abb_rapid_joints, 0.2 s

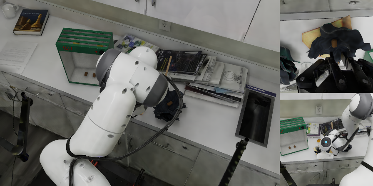R joints -14 46 25 -119 -136 158 130, 557 165 70, 53 4 -85, -3 100 3, 27. Camera -135 -285 1227, 52 28 -80, 47 -88 0
MoveAbsJ [-14.1,45.7,25.4,-119.5,-136.4,157.6,129.9], vmax, fine, tool0;
g_MoveTo 26.6;

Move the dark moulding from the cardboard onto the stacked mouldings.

MoveAbsJ [-11.5,40.1,23.9,-122.0,-116.3,158.8,120.8], vmax, fine, tool0;
g_MoveTo 27.0;
